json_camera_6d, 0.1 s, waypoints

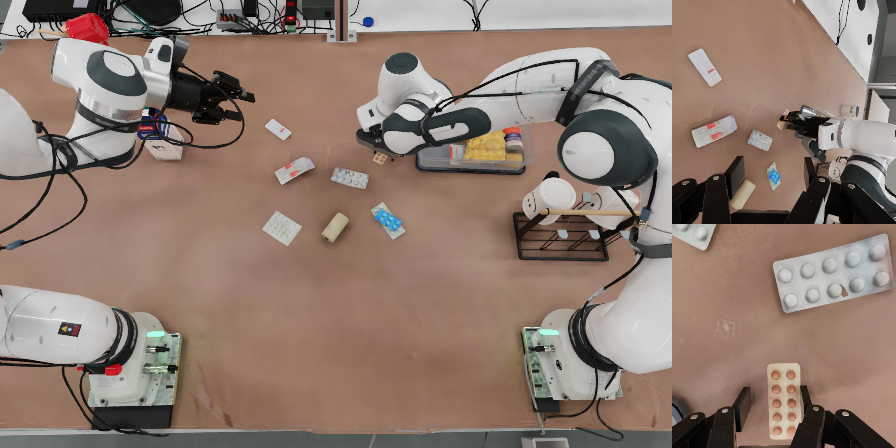R 145 -207 1175, 1 38 92, -89 -43 18, 51. L -207 -263 906, 75 3 66, 60 -45 -66, 62. Camera 1038, -2 -36 -93
{"right": {"position": [0.145, -0.207, 1.175], "rotation": [-0.464, 0.821, -0.333, -0.886, -0.426, 0.184], "gripper": 0.051}, "left": {"position": [-0.207, -0.263, 0.906], "rotation": [-0.274, -0.894, 0.354, 0.601, -0.446, -0.663], "gripper": 0.062}}

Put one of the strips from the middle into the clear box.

{"right": {"position": [0.139, -0.211, 1.190], "rotation": [-0.474, 0.825, -0.309, -0.881, -0.438, 0.180], "gripper": 0.051}, "left": {"position": [-0.208, -0.263, 0.906], "rotation": [-0.272, -0.896, 0.351, 0.609, -0.443, -0.658], "gripper": 0.062}}
